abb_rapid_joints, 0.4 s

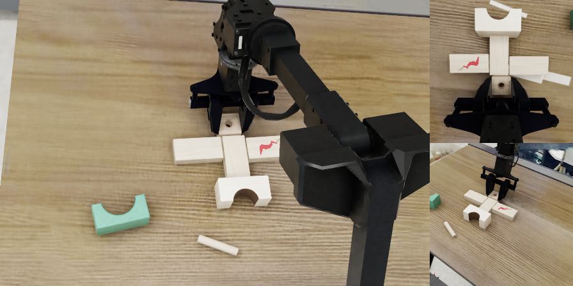R joints 10 35 -3 3 78 5, 335 65 19, -34 -2 -94, -7 100 0, 28. Camera -8 212 738, 39 -16 -90, -6 -99 15
MoveAbsJ [9.8,35.0,-3.4,2.7,77.5,4.8], vmax, fine, tool0;
g_MoveTo 28.3;

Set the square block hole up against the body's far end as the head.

MoveAbsJ [9.0,34.4,-3.1,1.9,77.1,4.8], vmax, fine, tool0;
g_MoveTo 17.2;
